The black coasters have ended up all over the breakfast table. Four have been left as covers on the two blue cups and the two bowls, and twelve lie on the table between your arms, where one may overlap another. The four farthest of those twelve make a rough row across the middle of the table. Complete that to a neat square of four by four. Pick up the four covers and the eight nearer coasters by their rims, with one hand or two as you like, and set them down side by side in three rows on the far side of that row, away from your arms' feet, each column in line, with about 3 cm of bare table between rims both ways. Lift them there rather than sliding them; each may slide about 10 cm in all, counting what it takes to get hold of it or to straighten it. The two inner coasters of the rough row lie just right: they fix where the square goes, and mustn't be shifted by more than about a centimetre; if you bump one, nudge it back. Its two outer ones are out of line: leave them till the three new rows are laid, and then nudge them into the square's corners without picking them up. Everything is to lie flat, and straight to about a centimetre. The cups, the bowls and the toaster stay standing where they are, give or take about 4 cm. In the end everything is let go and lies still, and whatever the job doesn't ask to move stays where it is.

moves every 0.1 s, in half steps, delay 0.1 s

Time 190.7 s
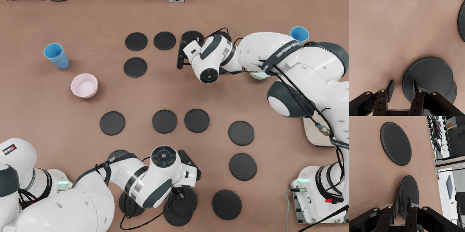C569 R516754444486556581514420558022e580639331 L497757273509598483558481421042e417608246

R501480460 L523474503500500492500
R501450455 L510480504
R501428446 L500488500
R516428444499498496514 L494492497
R531436443499496493514 L490498498
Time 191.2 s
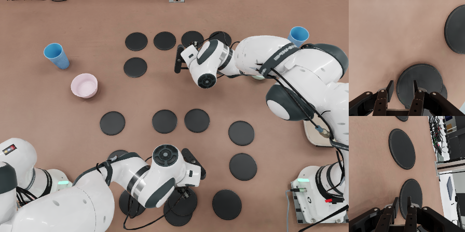C569 R512752439485556582514419557022e580637328 L501754273513598483557479421042e417607246

R555450431499490487514 L489502500
R573462417498482483500 L490502498
R571468418498484486500 L496502498
R574466410495482486500
R572464404495480486500
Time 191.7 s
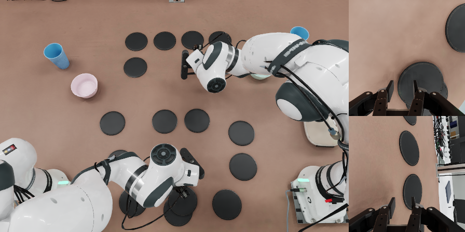C569 R520750430482557580502419559036e583628324 L500754273512598483557479421042e416607247

R575464396493476484500
R563464410495480489500
R566462407496480487500
R567464405496478487500
R573466400495476486500
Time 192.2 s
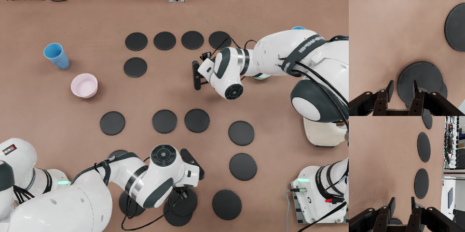C569 R529750418476561575485421560036e587619321 L500754273512598483557479421042e416607247

R566464415495482489500
R566462413496480487500
R565462405496478487500
R566464396498474486500
R557464409496480490500
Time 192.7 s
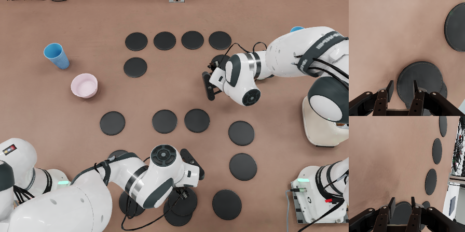C569 R539751404471566569468425558036e593611317 L500754273512598483557479421042e416607247

R549462404497480489500
R541462398497478489500
R540464385498472486500e569438454
R533464405499476487500e565446461
R531462405500476486500
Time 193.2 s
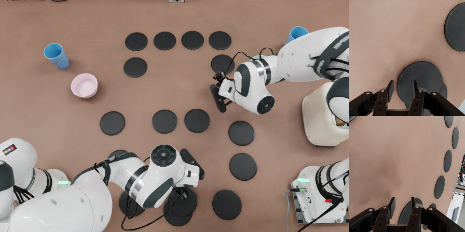C569 R543751390467570563458429557036e598606313 L500754273512598483557479421042e416607247

R529460403502474484500
R524462389500470483500
R521464403500474486500
R518462400502474484500
R515464394502472484500
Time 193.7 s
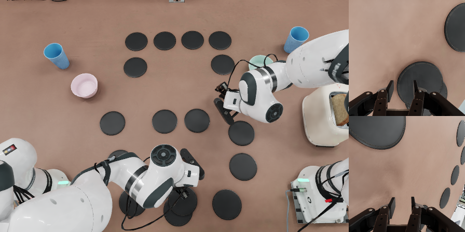C569 R544751375465575556444435551036e602601309 L500754273512598483557479421042e416607247

R516466383500468483500e552456445
R515466397502474487500e552460450
R519464399503474486500
R528464402503474483500
R528466393502474482500
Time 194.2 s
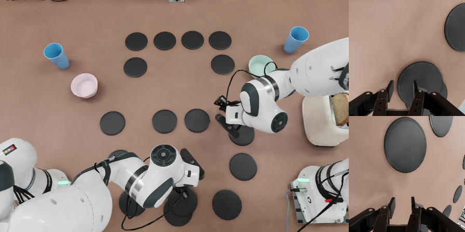C569 R543751360462578549432440543036e604599305 L500754273512598483557479421042e416607247

R526464409502478484500
R522464404503478486500
R519466399503476486500
R520468387503472483500
R521468403503476486500
